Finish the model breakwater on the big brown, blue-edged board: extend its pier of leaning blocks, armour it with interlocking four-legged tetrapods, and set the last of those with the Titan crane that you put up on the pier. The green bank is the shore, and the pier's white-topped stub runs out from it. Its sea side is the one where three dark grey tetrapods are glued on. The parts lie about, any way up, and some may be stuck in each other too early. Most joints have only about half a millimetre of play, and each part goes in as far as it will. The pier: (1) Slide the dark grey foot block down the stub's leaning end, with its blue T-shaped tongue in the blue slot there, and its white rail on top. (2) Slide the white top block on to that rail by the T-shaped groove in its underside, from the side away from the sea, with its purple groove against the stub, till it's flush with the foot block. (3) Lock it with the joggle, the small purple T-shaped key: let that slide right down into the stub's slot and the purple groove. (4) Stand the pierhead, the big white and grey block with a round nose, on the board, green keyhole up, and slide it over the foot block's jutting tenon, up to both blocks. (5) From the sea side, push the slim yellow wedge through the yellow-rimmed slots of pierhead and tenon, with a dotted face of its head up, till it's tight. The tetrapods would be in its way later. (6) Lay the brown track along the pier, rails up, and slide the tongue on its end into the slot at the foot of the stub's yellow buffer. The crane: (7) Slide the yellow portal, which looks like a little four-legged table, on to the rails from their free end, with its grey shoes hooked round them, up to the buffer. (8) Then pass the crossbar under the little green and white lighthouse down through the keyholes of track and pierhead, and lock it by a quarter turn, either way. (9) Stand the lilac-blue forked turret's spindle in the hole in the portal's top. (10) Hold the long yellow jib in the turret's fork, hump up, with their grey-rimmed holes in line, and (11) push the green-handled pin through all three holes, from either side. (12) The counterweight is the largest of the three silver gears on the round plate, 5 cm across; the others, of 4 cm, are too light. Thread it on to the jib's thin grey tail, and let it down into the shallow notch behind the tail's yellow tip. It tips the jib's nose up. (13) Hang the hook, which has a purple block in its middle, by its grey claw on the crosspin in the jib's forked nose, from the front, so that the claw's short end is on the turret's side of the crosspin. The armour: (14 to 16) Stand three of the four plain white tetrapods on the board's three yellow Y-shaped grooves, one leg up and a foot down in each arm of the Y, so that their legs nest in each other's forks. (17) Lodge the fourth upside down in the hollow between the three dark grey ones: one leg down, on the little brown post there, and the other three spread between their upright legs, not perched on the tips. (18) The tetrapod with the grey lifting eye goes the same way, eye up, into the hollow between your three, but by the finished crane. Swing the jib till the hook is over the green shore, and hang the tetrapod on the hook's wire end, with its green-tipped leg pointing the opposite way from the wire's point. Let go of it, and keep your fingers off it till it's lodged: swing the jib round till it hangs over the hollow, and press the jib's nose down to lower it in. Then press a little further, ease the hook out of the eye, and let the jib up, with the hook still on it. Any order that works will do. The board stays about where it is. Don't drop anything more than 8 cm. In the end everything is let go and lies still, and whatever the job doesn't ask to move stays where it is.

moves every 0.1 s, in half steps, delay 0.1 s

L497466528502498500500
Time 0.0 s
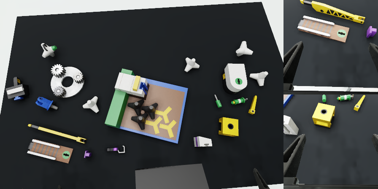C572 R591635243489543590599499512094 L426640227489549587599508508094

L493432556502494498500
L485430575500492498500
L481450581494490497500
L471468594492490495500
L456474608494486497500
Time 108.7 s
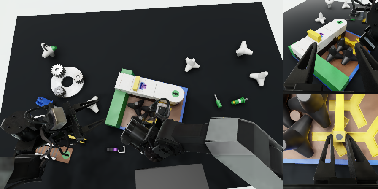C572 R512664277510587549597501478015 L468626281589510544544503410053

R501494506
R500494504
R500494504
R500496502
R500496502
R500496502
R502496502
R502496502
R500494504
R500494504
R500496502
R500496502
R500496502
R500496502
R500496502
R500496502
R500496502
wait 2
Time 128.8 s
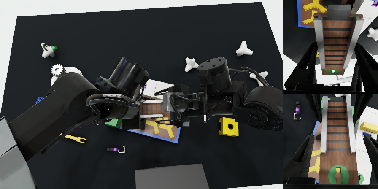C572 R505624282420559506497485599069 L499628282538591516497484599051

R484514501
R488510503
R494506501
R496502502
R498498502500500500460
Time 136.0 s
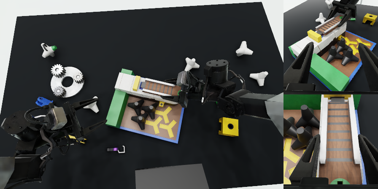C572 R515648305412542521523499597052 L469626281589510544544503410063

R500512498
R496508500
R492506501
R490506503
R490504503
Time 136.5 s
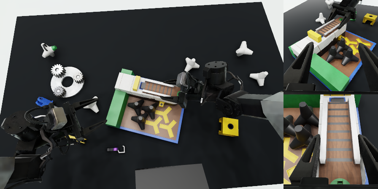C572 R515650305412542521523500597052 L469626281589510544544503410063

R494502501
R494502499
R496502500
R496502500
R496502500
R496502500
R496502500
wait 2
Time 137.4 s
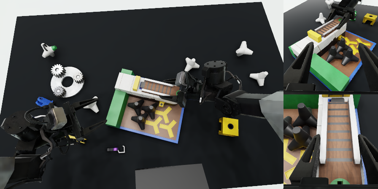C572 R514650306412542521524500597052 L469626281589510544544503410063

R500500500
hold
hold
hold
R498500498
R496500498502500500490
R496500498
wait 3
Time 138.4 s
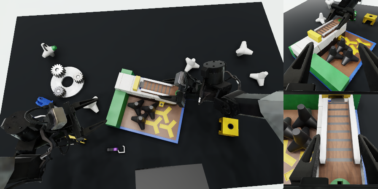C572 R514650306412542522524499597052 L469626281589510544544503410063

R500502496
R501502494498498500490
R501502494
hold
hold
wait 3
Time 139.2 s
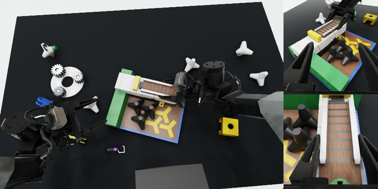C572 R514650306412542522523499597052 L469626281589510544544503410063

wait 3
R498502500
R496502502498500502490
R494502501
R492502503
R490502503
R490502503
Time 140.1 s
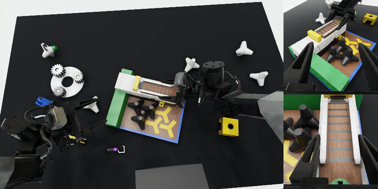C572 R513650305411541520522500597052 L469626281589510544544503410063

R490504505
R500500500
hold
hold
hold
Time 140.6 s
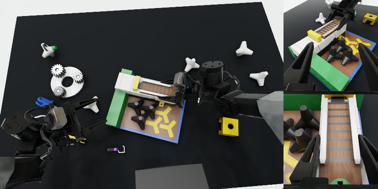C572 R513650305411541520522500597052 L469626281589510544544503410063

hold
R508498505
R516496505502502502490
R514496505
R510498505
R506496505
R506496505
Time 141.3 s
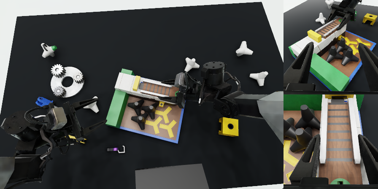C572 R514650305411540520522501597052 L469626281589510544544503410063

R506496505
R506498505
R506498505
R506498505
R504498504
R504498504
R504498504
R504498504
R504496504
R504498504
R502498502
hold
hold
hold
hold
R502498502
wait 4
R498498502
R494500503502502500490
R494500503
R496500500
R496500498
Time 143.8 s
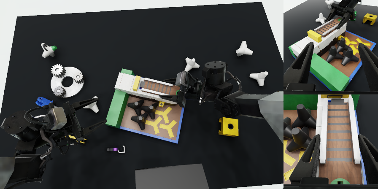C572 R514650306411540523524499597052 L469626281589510544544503410063

R496500498
R496500496
R496500498
R496502498
R496500498
R496500496
R496500498
R496500498
R494500497
R494500497
R496500498
R496500498
R496500498
R496500498
R496500498
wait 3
R494500495500498502490
R493502493498496502490
R494502495
R496502496
R496502498
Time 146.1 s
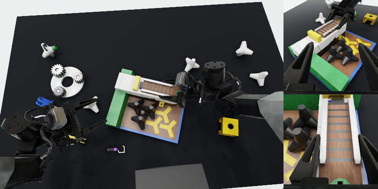C572 R514650306411540522524500597052 L469626281589510544544503410063

R496502498
R496502498
R496502498
R496502498
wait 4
R498502500
R496502500
R494502499
R494502501
R494502503
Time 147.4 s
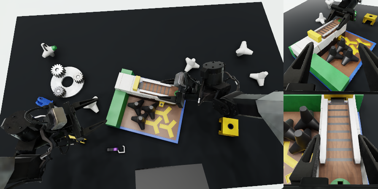C572 R513650306410539521523500597052 L469626281589510544544503410063

R494502503
R492502501
R490502501
R490502501
R490502501
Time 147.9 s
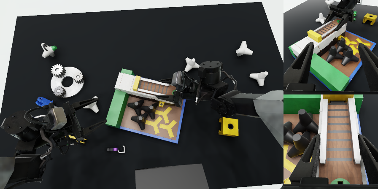C572 R511650306410539521523500597052 L469626281589510544544503410063

R490502501
R500500500
R500500500
R500500500
hold
R502498500502500500527
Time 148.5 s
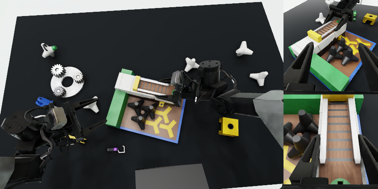C572 R510650306411540520523501597052 L469626281589510544544503410063

R504498502502500500527
R504498502500502500522
R504498502502502500505
R504498502
R502498502
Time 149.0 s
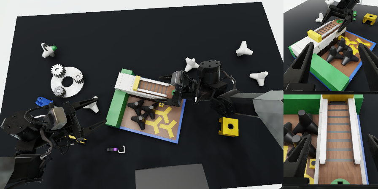C572 R510650306411540521523500597077 L469626281589510544544503410063

R530486497
R557474491
R595468498503500488500
R614464506506500476500
R625464499505498472500
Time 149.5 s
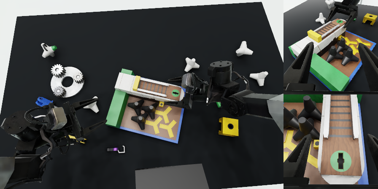C572 R525650303414548517520500598077 L469626281589510544544503410063

R627458493506496474500
R628472483504498476500
R625486475502498476500
R622496461498498478500
R619496454496498482500
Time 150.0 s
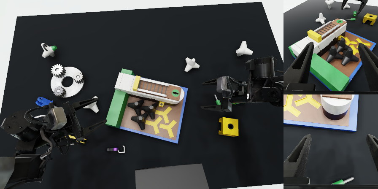C572 R556647297425565512512496599077 L469626281589510544544503410063

R613492444495500486500
R608488437493502489500
R599498429495504493500
R589512422496508498500
R561530429496510500500
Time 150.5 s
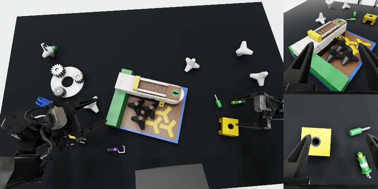C572 R581648280430571509510497599077 L469626281589510544544503410063

R535542443496510502500
R505536468
R491528489
R488516499
R490508499
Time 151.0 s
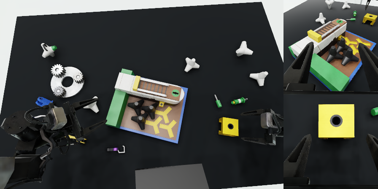C572 R584656274430570511514499599077 L469626281589510544544503410063

R496502500
hold
hold
hold
hold
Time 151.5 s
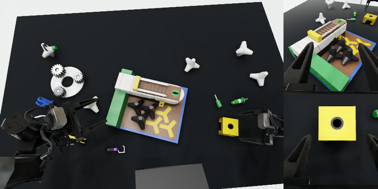C572 R583656274430570511514499599077 L469626281589510544544503410063

hold
hold
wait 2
R486514501
R474528502498500498500
R468528499
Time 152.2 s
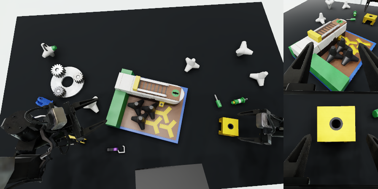C572 R580660274431571511515500599077 L469626281589510544544503410063

R472524499
R478518500
R484514499
R492508499
R496504500
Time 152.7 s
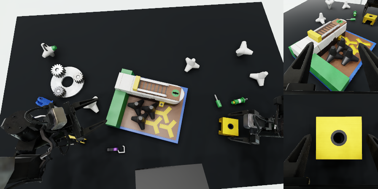C572 R577663274431571511515499599077 L469626281589510544544503410063

R498502500498500502460
R498502500500500502460
R500502500500500500460
R500502500500500500460
R498502500500500500460
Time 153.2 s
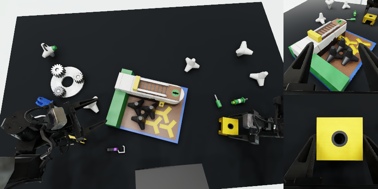C572 R576663274431571511515499599060 L469626281589510544544503410063

R498502500500500500460
hold
hold
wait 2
R502472500
R504440502500502498490
